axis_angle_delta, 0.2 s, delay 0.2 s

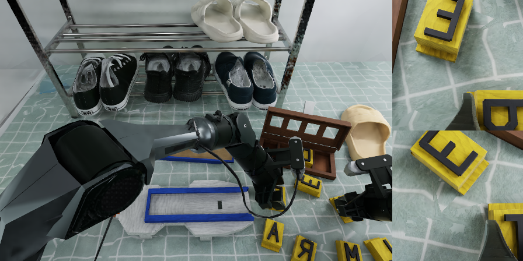R 255 -301 30, 49 9 -87, 19 -98 1, 35. L 278 -154 31, -13 -57 -81, -98 22 0, 58. Camera 2 35 527, 69 0 -72, -1 -100 0

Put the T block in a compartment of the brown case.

right position: 0.0 0.0 0.0; rotation: -0.46 -0.48 0.75 0.2; gripper: 0.0
left rotation: -0.13 -0.09 -0.99 0.1; gripper: 5.8
